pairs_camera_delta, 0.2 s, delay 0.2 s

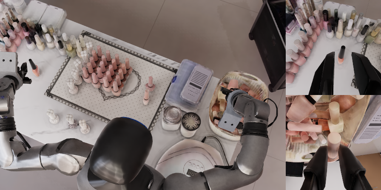R 271 8 1273, -1 -8 100, -93 -36 -4, 14. L -375 -94 1278, 5 -56 83, 100 5 -2, 22. Camera 1320, 0 -37 -93

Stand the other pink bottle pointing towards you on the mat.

R: position x=-44 y=-7 z=-21 rotation rx=+7.3 ry=-19.3 rz=+9.9 grip=-14 | L: grip=+1
